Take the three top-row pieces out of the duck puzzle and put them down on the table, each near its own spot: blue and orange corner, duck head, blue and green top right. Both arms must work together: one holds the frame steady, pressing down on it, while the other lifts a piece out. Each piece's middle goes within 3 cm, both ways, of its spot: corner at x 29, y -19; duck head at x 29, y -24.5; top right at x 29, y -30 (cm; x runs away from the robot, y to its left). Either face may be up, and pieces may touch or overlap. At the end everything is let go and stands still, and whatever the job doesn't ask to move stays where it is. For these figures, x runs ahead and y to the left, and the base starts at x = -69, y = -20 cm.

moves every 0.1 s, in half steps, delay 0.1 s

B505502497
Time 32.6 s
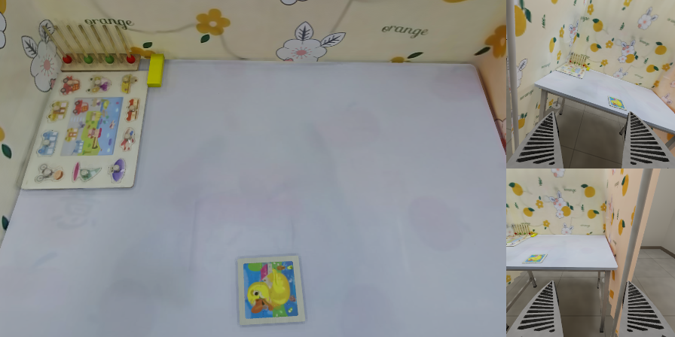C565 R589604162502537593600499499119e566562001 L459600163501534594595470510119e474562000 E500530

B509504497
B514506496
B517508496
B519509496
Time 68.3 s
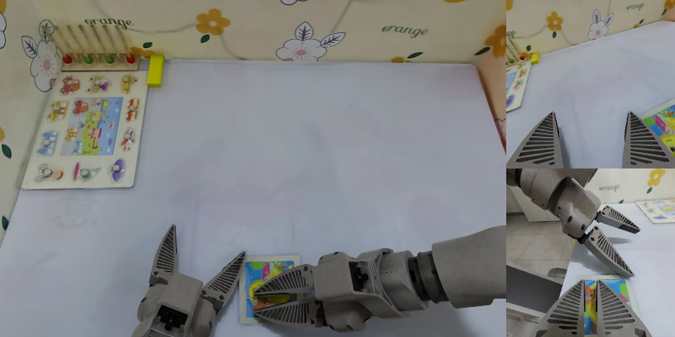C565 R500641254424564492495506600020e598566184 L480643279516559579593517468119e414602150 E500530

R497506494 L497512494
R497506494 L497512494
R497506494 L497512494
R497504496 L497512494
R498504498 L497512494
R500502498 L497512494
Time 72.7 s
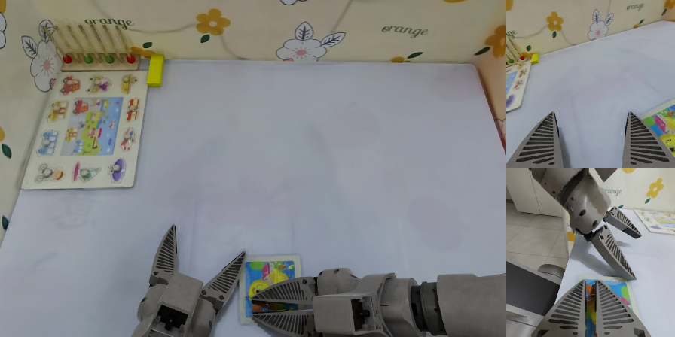C565 R499643252422563505496488599016e602566175 L480643279516559579593517468119e414602150 E500530

R508502497520500499500 L497512494
R506502501514500498500 L497512494
R507504505 L497512494
R505504509 L497512494
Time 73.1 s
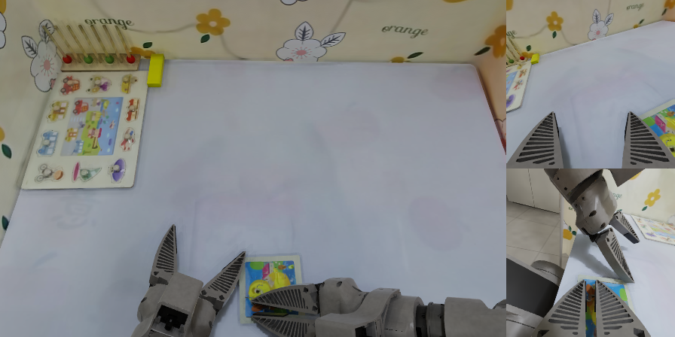C565 R499643252422562511496477597015e604564170 L480643279516559579593517468119e414602150 E500530

R506502513 L497512494
R506502515502500500500 L497512494
R507502517 L497512494
R506504511 L497512494
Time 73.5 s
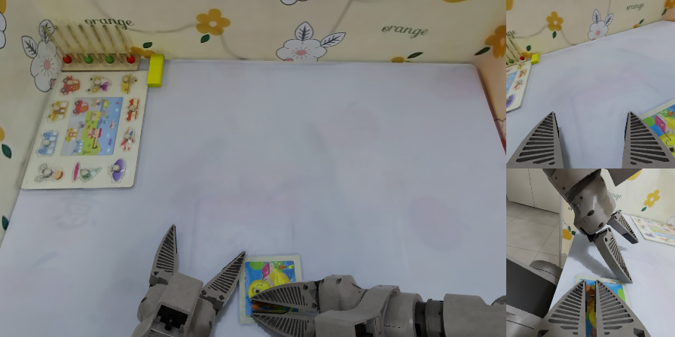C565 R499643253422561511495476597015e604565171 L480643279516559579593517468119e414602150 E500530

R505504509 L497512494
R507504509 L497512494
R507502509 L497512492
R507502509 L497512492
R507502509 L497512494
R507504509 L497512494
R507504509 L497512494
R507502509 L497512492
R507502509 L497512492
R507504509 L497512494
R507504509 L497512494
R507502509 L497512492
R507500509497502496500 L497512494
R507498509492502497500 L497512494
R507494509490502497500 L497512492
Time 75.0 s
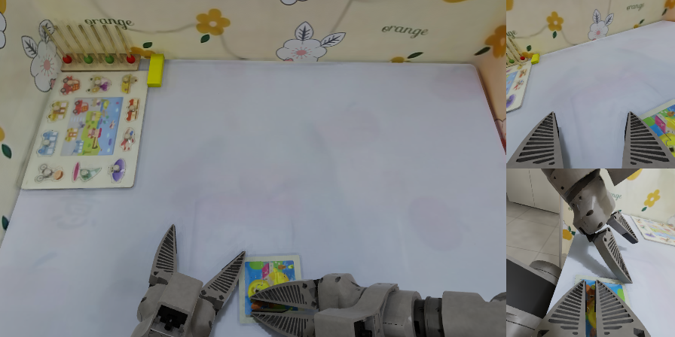C565 R499643253422562510495478597015e603565172 L480643279516559579593517468119e414602150 E500530

R505492509488502498500 L497512494
R501492506488500498500 L497512494
R499492504486500500500 L497512492
R499492506490500499515 L497512492
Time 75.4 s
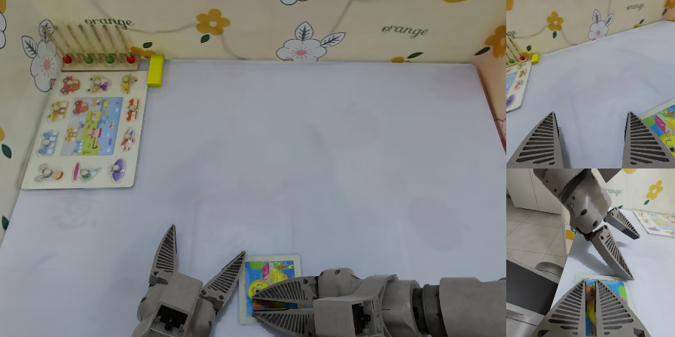C565 R500642253423564504495488599015e602565175 L480643279516559579593517468119e414602150 E500530

R501496506494500499515 L497512494
R501496506498502500509 L497512494
R501496504 L497512494
R501496504 L497512494
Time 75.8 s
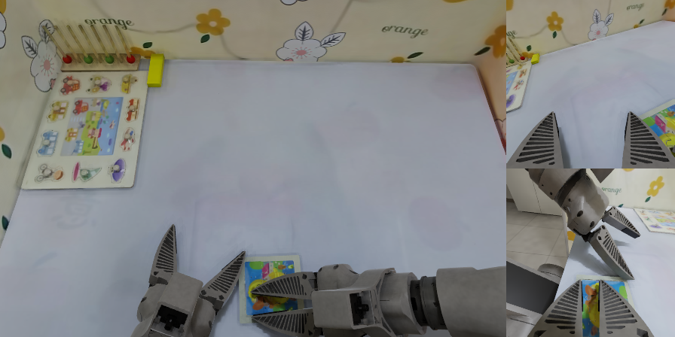C565 R500642253423564503495490599029e602566177 L480643279516559579593517468119e414602150 E500530

R500496502 L497512492
R501496504 L497512492
R501496504 L497512494
L497512494
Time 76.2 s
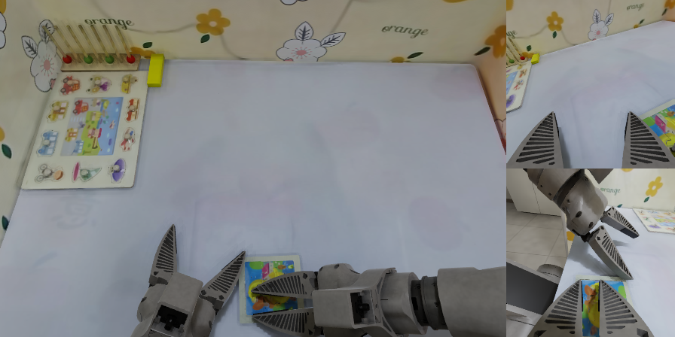C565 R500642254423564503496490599029e602566177 L480643279516559579593517468119e414602150 E500530

L497512494
L497512494
L497512492
L497512492
L497512494
L497512494
R499504504500500500491 L497512494
R495506509500500500491 L497512494
R497508507500498500495 L497512492
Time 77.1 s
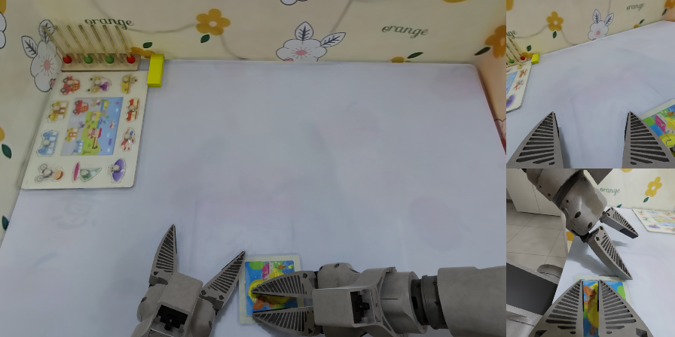C565 R499642254423564503496490599023e601566177 L480643279516559579593517468119e414602150 E500530

R498510502 L497512492
R500510500 L497512494
R501510496 L497512494
R503510492 L497512494
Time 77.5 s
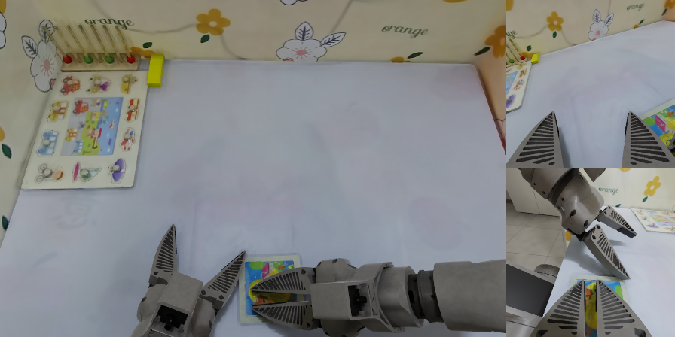C565 R499643256423564503496490599019e601566178 L480643279516559579593517468119e414602150 E500530

R502508488 L497512494
R502508486 L497512492
R500508486 L497512492
R498506488 L497512494
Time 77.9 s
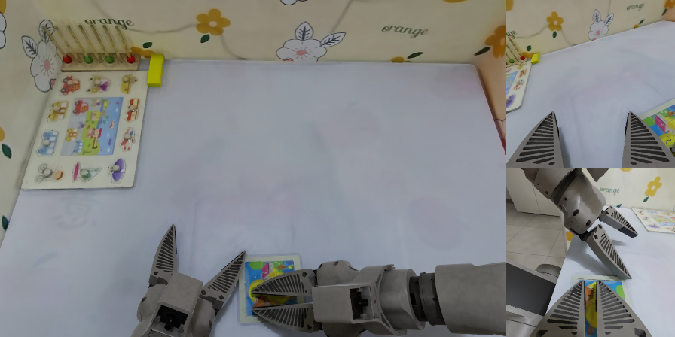C565 R500643255423564503496490599019e601566177 L480643279516559579593517468119e414602150 E500530

R498506488 L497512494
R501504490 L497512494
R503502490 L497512494
R503502492490500499500 L497512494
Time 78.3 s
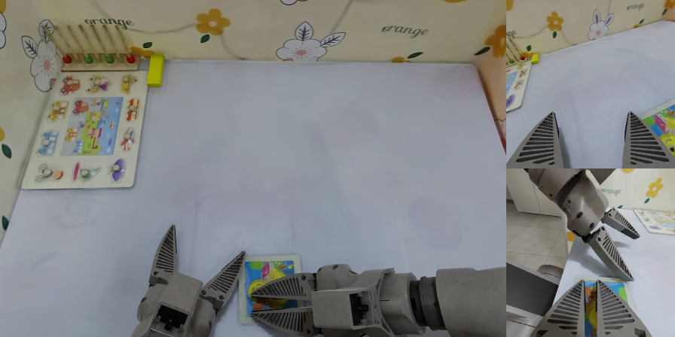C565 R499642253423564503495490599019e601566178 L480643279516559579593517468119e414602150 E500530

R503504495480500499500 L497512492
R502502502475500497500 L497512494
R500502502475500497500 L497512494
R498502500486500498500 L497512494
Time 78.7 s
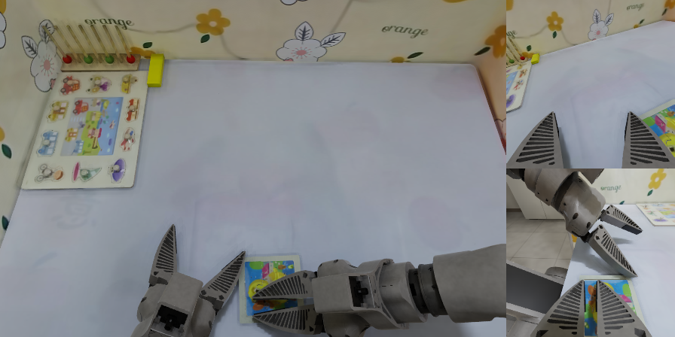C565 R500642253423564494496504600019e599566181 L480643279516559579593517468119e414602150 E500530

L497512494
R499504496 L497512492
R499504496 L497512492
R499504496 L497512494
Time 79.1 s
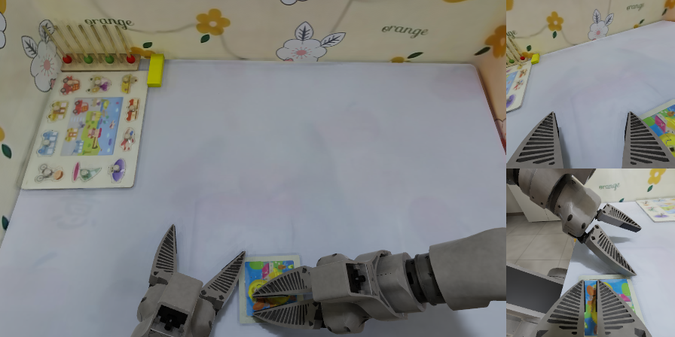C565 R500642253424564492496507600019e598567184 L480643279516559579593517468119e414602150 E500530

L497512494
L497512494
L497512494
L497512494
L497512494
L497512492
L497512492
L497512494
R499502504510500501500 L497512494
R497502508520500501500 L497512494
R497504508525500503500 L497512494
